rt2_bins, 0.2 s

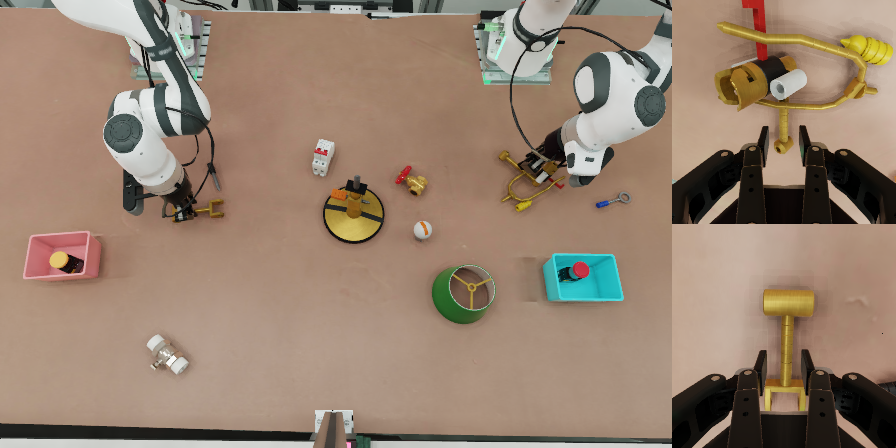R 494 -367 42, 1 0 -100, -99 -17 -1, 34. L 358 490 56, -19 -19 -96, 71 -70 0, 34. Camera 889 6 1027, -34 -1 -94, -1 100 0

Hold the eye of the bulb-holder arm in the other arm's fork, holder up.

0 127 128 128 128 128 128 156 127 127 124 128 128 128 156
